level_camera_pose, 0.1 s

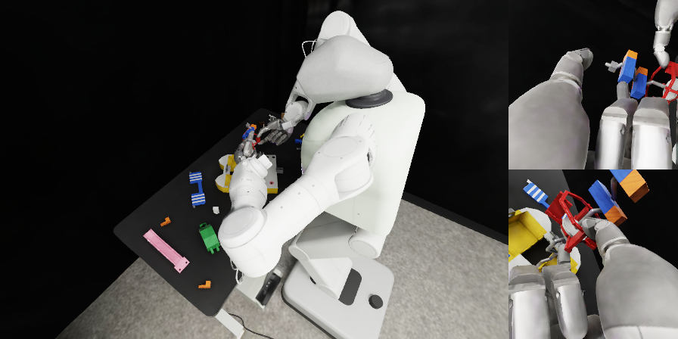R 24 690 819, -86 17 -48, -16 -98 -7, 30, tips -46 -77 197, -45 -117 199, -24 -79 96, -4 -83 91, 16 -88 80. L -13 597 724, 37 -28 89, -29 87 40, 49, tips -49 66 199, -48 124 199, -25 76 100, -5 79 94, 14 83 85. Camera 935, 0 74 67, 100 0 0
R506673455414517452484402493030t500500500i500500500m500500500r500500500l500500500 L497649431537472589471587540049t500500500i500500500m500500500r500500500l500500500

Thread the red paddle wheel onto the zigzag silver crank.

R503673455412518456483402493014 L496650430534472590472588538051i500499500
